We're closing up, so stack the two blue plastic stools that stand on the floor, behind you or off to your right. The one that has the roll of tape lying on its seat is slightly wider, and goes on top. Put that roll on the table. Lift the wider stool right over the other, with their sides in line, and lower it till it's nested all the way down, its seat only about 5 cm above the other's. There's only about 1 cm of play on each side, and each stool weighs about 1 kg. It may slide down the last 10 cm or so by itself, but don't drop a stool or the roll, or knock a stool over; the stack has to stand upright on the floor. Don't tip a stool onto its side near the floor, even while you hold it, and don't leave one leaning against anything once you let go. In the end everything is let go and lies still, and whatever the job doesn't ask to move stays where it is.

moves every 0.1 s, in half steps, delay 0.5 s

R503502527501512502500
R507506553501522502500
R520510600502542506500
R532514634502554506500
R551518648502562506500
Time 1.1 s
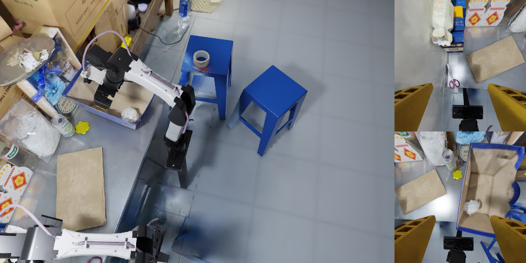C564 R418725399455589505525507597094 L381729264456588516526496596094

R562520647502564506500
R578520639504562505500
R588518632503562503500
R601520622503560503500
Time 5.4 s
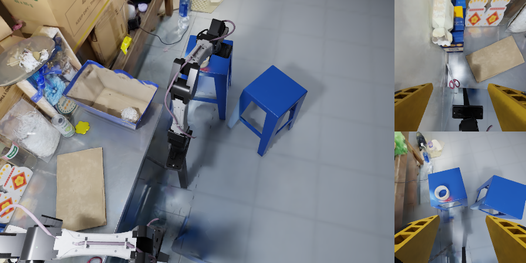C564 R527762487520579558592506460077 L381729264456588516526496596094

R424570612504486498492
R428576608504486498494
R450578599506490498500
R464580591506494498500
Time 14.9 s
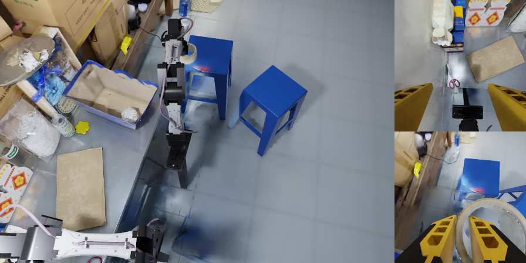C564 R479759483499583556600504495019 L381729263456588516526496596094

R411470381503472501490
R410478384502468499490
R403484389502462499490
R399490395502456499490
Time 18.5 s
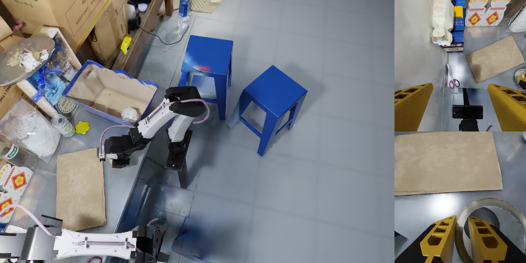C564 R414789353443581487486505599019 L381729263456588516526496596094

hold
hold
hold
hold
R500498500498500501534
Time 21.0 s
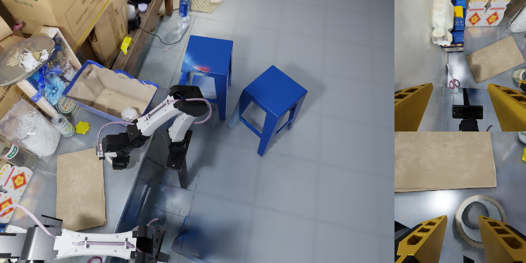C564 R416779355449585490486503599052 L381729263456588516526496596094

R453410620500540511506
R465460649504546505509
R477482657503548503506
R496488660505546502509
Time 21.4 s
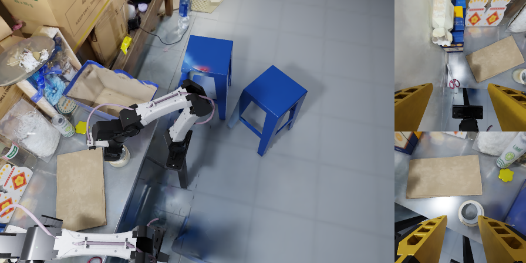C564 R414751356446584491489503599052 L381729263456588516526496596094

R505488661503546503507
R519484659504544505510
R529482657504544505507
R548482651506542504509
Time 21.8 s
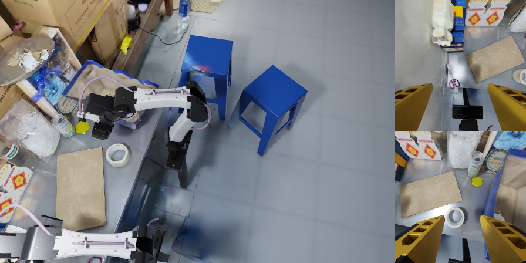C564 R409741376442581506514502599062 L381729263456588516526496596094

R558482649506542504506
R575484642506542504509
R584484638506542504507
R598484626506542504509
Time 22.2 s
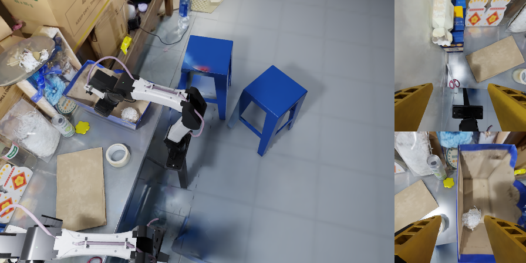C564 R413742403449582526544499590074 L381729263456588516526496596094

R609484619507542501506
R621484607507542501500
R630484602507542501500
R639484587507542501500
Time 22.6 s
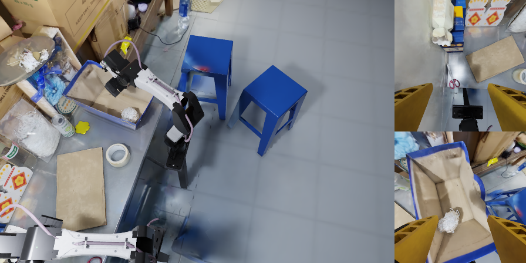C564 R428742430462581544572496570088 L381729263456588516526496596094

R645484576506540500500
R652486562508540499500
R657486553508538499500
R654512546509528490500
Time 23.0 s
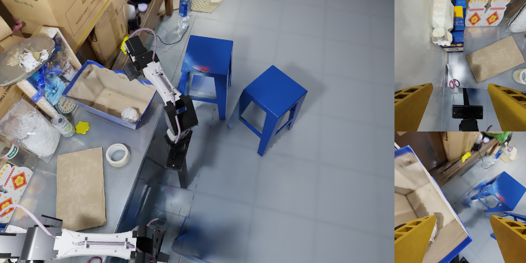C564 R446742445476581554587494548093 L381729263456588516526496596094

R650536541508518484500
R627586538505496470500
R607634533498480460500
R570666538492460449500
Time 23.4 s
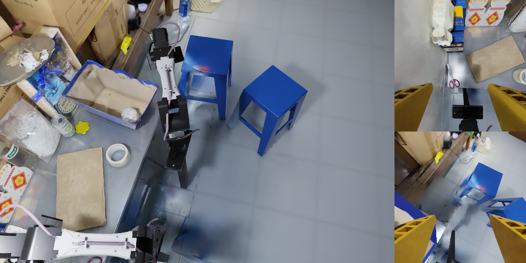C564 R472742456494580560597491521093 L381729263456588516526496596094

R547678539489450444500
R524680542487442438500
R514682539486440436500
R510682539485440435500
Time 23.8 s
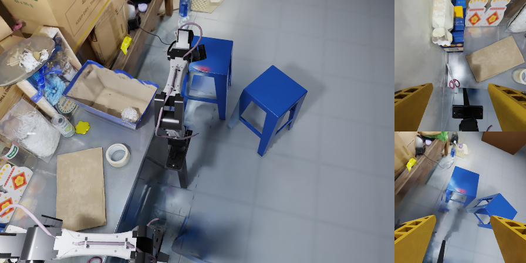C564 R498747464512572569598479505093 L381729263456588516526496596094

R509682537485440435500
R508682536485444433500
R508678534487446432500
R509672537493452438500
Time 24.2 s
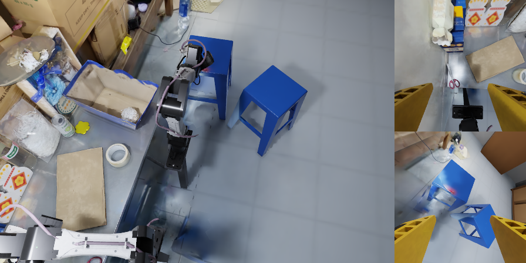C564 R507772475518565574584451523093 L381729263456588516526496596094

R510658550501456441500
R515638565513466453500
R513628568520474461500
R512618564526484474500
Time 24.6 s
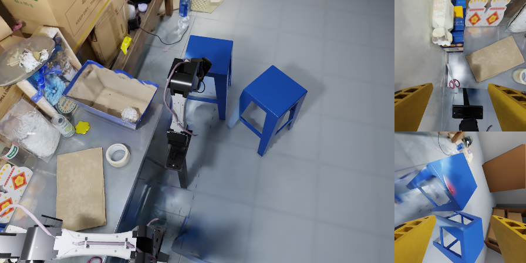C564 R510802485520559578549425544093 L381729263456588516526496596094

R510612561527490482500
R507574536518492490500
R503538516507494497500
R500506506504494498500
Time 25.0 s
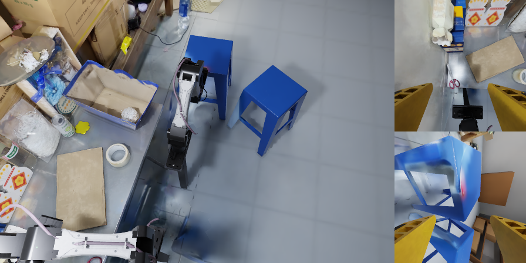C564 R511824494520549585522414545093 L381729263456588516526496596094

R501496508506494500500
R500502504504496500500
hold
R502508499
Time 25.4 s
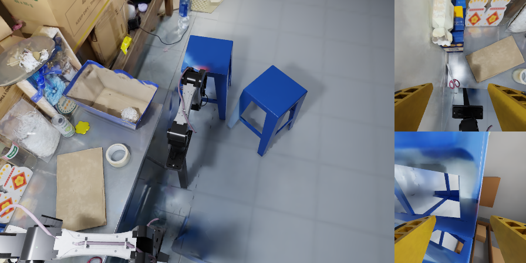C564 R513840502521537591511407535093 L381729263456588516526496596094

R501512493
R502508495
R504502498
hold
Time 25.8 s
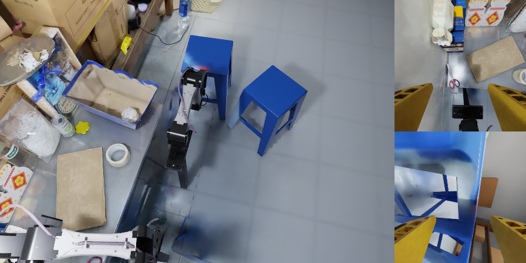C564 R513839504520534592510406533093 L381729263456588516526496596094

hold
hold
hold
R501498508504500498500
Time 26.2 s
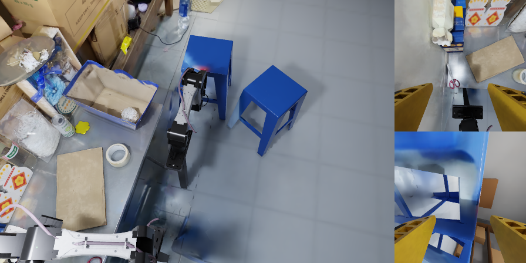C564 R513841503519535592511406533093 L381729263456588516526496596094

R504498516510500498500
R506500530517500495500
R508504536522500495500
R509506542524500494500
R508504544524500496500
R508502544521500498500
R506500539514500498500
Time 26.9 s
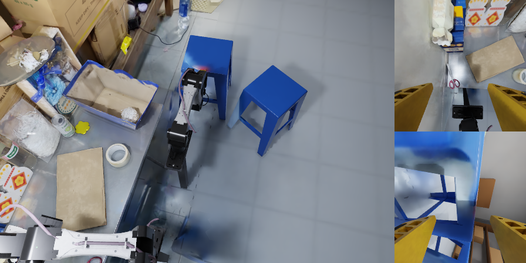C564 R514839506519530594509405528093 L381729263456588516526496596094

R503500533511500500500
R502502525507500501500
R500508520
R498510516501500502500
